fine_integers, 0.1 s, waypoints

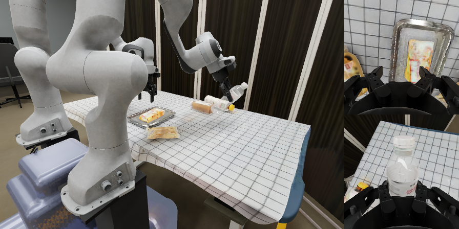R 615 -383 152, 22 -45 -86, -96 -28 -9, 52. L 423 47 94, -8 0 -100, 11 -99 -1, 85. Camera -227 -675 411, 72 58 -39, 63 -78 0
61460,-38324,15185,22390,-17232,6776,5218,42281,4723,9444,-31277,-1786,1230,8484

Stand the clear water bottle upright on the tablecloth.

58662,-34279,16470,21451,-15411,9263,3859,40690,12890,11084,-31458,-3343,3152,8477
